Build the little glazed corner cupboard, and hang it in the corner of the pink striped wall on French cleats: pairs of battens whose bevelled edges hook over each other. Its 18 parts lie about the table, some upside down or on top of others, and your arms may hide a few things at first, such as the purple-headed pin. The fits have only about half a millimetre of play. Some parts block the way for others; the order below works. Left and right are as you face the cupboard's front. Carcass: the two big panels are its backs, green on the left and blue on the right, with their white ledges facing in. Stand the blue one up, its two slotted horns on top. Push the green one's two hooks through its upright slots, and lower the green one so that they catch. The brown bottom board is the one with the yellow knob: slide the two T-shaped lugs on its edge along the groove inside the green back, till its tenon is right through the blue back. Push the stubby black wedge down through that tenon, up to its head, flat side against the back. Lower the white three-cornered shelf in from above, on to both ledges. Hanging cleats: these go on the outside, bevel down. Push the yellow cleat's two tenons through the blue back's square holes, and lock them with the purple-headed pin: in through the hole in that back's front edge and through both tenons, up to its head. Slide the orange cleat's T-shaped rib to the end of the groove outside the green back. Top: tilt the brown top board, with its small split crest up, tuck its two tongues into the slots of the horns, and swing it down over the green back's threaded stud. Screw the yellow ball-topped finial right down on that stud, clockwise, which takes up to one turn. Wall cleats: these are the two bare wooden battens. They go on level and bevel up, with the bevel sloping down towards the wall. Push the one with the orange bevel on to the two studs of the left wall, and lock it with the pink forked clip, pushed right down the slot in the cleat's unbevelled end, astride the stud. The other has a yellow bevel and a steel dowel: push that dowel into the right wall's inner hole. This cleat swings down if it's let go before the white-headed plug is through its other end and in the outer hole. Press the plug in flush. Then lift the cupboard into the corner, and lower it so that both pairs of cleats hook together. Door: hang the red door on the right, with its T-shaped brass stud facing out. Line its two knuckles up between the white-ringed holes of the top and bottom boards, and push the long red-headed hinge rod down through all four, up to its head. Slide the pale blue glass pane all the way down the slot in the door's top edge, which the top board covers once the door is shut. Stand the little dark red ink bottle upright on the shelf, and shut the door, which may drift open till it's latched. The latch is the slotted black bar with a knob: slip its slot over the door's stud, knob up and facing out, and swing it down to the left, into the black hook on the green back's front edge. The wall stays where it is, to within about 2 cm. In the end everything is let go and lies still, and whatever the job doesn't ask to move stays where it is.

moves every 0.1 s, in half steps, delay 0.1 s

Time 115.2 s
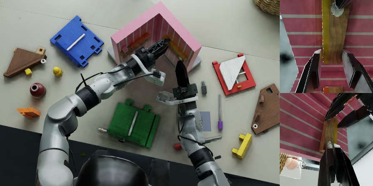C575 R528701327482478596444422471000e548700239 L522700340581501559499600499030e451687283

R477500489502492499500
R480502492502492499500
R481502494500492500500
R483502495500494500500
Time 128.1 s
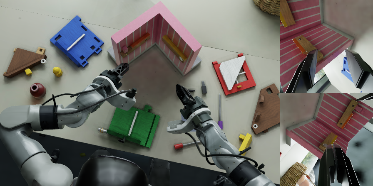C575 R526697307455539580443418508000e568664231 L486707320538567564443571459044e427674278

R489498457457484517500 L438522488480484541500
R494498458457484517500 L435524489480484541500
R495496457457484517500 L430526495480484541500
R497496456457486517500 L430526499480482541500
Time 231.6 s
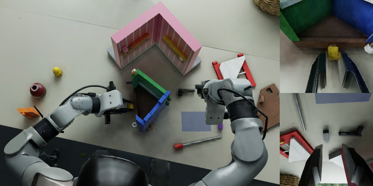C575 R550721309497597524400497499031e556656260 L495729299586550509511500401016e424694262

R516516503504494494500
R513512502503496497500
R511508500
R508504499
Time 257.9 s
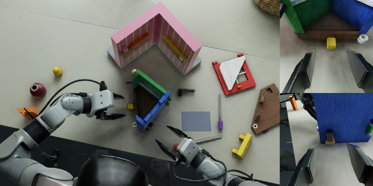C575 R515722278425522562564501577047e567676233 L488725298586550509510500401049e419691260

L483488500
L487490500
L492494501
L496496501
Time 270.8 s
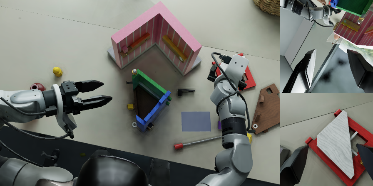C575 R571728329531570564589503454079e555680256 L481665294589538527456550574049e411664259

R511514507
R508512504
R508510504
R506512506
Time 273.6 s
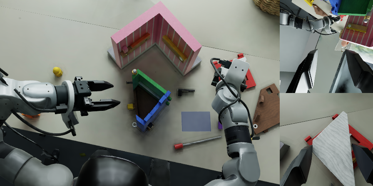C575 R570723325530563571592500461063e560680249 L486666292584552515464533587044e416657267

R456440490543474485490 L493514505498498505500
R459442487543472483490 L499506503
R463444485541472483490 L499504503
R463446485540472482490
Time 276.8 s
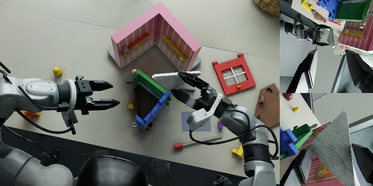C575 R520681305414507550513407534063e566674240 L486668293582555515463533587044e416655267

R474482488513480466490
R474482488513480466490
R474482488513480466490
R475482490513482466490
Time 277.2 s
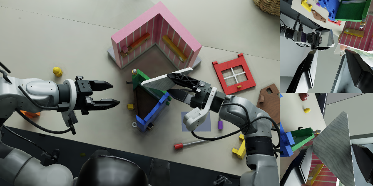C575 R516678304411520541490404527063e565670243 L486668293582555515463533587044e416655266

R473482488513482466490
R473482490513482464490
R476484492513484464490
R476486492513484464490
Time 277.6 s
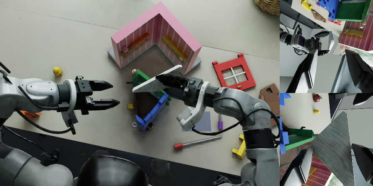C575 R510675302414540532463408515063e564664248 L486668293582555515463533587044e416655266

R475488490513486464490
R473486490513486464490
R473488490513486464490
R473488488513486464490
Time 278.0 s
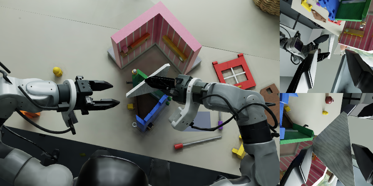C575 R506673301422555529443418504063e563659251 L486668293582555515463533587044e416655266

R485492493507492478490
R487494492506494481490
R485494493506494481490
R481490494507492478490
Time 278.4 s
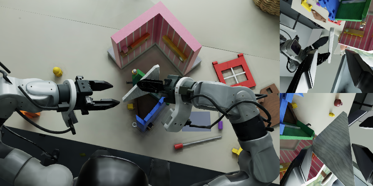C575 R503672299432568528429430495063e560655254 L486668293582555515463533587044e416655266

R488494496504494488490
R490494497504496488490
R490492495506496487490
R485490493507494483490
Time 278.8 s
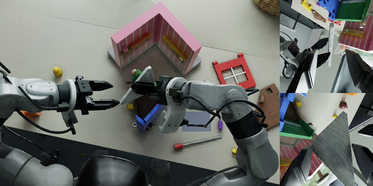C575 R501671298438574528422439489063e558652256 L486668293582555515463533587044e416655266

R487492492505494483490
R490494495503496490490
R495496498
hold
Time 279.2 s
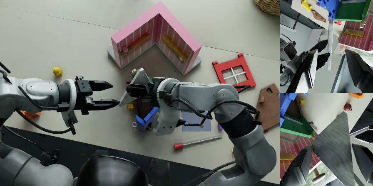C575 R499671297444578529417446486063e557650257 L486668293582555515463533587044e416655266

R497496499
R497496499
R497496499
R498496501
R498496501
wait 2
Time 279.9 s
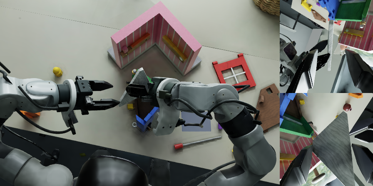C575 R499670297444577528418445485063e557650258 L486668293582555515463533587044e416655267

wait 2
L513510502
L525516504
L525518504500498500500
L522514503
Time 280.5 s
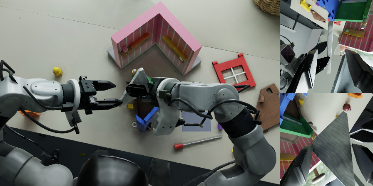C575 R499670297443577528418445485063e557650258 L488670294582556516462531587044e417656268

L520512502
L520512497
L516510498
L516508498
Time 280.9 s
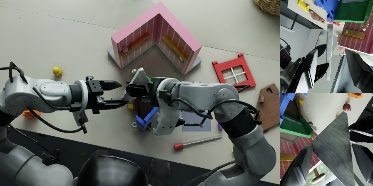C575 R499670297443577528418445485063e557650258 L491672294581556517461531587044e418657270

L513506500
L513506500
L513508500
L511506500
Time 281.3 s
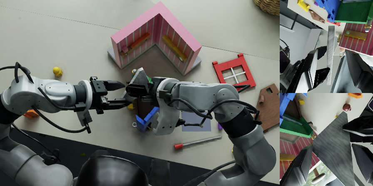C575 R499670297443577528418445485063e557650258 L493673295582556516461532586044e419658271

L506502500
hold
hold
hold
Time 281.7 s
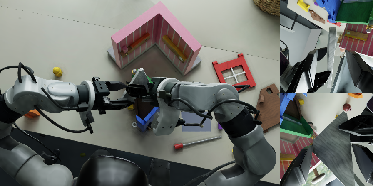C575 R499670297443577528418445485063e557650258 L494674295582556516461532586044e419659272

L502500499502500499460
L502500499502500499460
L500500500502500499470
L499500503500498500489
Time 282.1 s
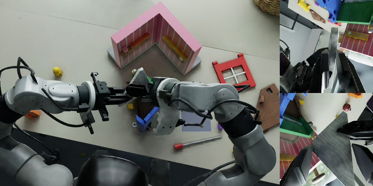C575 R499670297443577528418445486063e557650258 L494674294582555515462532587008e419659272

L499500503500498500492
L499500503500498500492
L497500503500498500492
hold
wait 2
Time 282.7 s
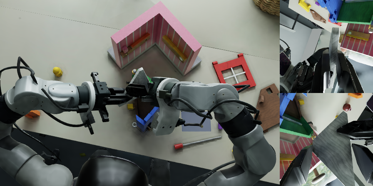C575 R499670297443577528418445486063e557650258 L494674294582555515462532587008e419659272

hold
R500500500500500500520
R502500499500500500520
R502500499500502500518
L506498494
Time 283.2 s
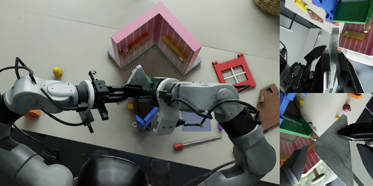C575 R499670297443577528418445485082e557650258 L493674295581556518459531586008e419659272

L506498494
L504498494
L503500497
hold
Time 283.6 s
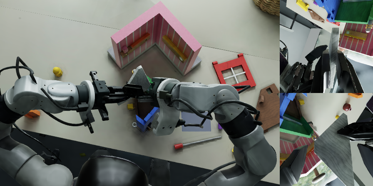C575 R499670297443577529418445486082e557650257 L494674295582555517461532586008e419659272

hold
R511486494
R523472488
R532458482
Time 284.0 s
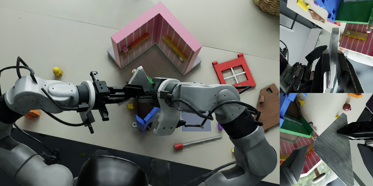C575 R500669297443577529418445486082e557650257 L494674295582555517461532586008e419659272

R531454480
R519470487
R509486495
hold
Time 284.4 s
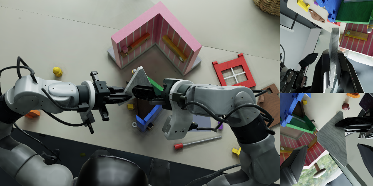C575 R505663294443577529418445486082e558647254 L494674295582555517461532586008e419659272

hold
hold
hold
R507526495498502511500 L505506502488496491492
R516552490494508525500 L510514503476494485492
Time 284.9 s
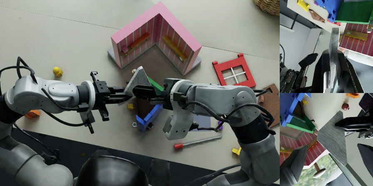C575 R505663294441576528419442487082e560649252 L494674295582555516461533586008e419660272

R521570488492512532500 L516518503467492478492
R515566488497510533500 L518514502466492476492
R513562489497508535500 L518512504466492476492
R515562488499508534500 L518512504466492476492
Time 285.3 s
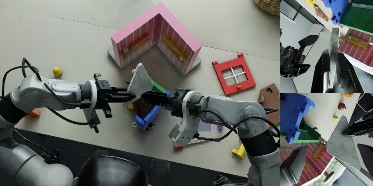C575 R509677292429564529433426499082e565657244 L497678295588547511462554575008e419664272

R514562486499508534500 L518512502463492475492
R514560486499508532500 L518514502463492475492
R515560488499508532500 L518512502466492476492
R518560490499508532500 L518512502466492476492
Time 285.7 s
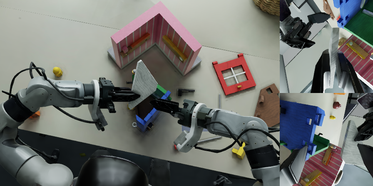C575 R512688290419550531449414506082e568663237 L500681296593537507467571562008e419669272

R520564491499508532500 L518512502466492476492
R522564490497510533500 L518512502466492476492
R514542493499506522500 L511506502477494483492
R509518495501502508500 L511506500477494483492
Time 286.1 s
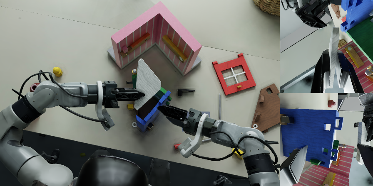C575 R515700288413532536470405512082e568671233 L503684297597525506475586543008e420675272

L511508502472494480492
R501500496 L515512501466494476492
R499500496 L516512503466492476492
R499500496 L515512501466492476492
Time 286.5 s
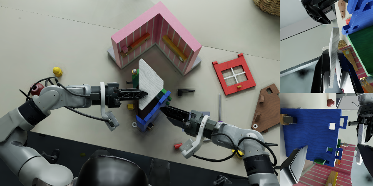C575 R516700288412531537470405511082e568672232 L505686297598516507482594529008e421679271

L516510503464492477492
L516510503464492477492
L515512501463494475492
L505512496477496483492
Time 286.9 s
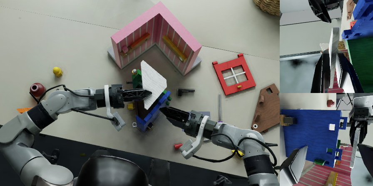C575 R515700288412532536470405511082e568672232 L508689298599505510494599508008e423685270

L497508491488498489492
L491506486496500495492
L490504484
L490504484
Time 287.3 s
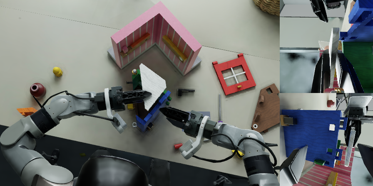C575 R515700288412532536470405511082e568672232 L508692298599500513500600499008e423688268

L490504484499504498492
L495500487
L499496490
L499494492
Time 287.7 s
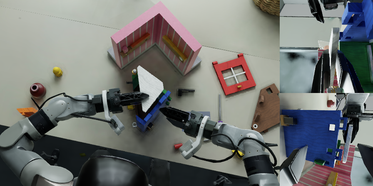C575 R515700288412532536470405511082e568672232 L506693297599500513500600499008e422688267

L499494492
L499494492
L500494494
L501496497
hold
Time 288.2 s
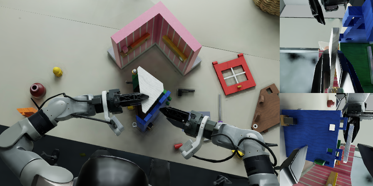C575 R515700288412532536470405511082e568672232 L506692296599499512501600499008e422688267

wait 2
L500506500
L499514498
L499522498
L501524496
L502520495
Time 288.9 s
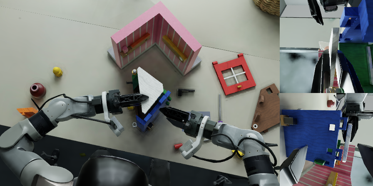C575 R515700288412532536470405511082e568672232 L506694296599498512502600499008e422689266

L499516492
L499514490
L495512487
L493508486
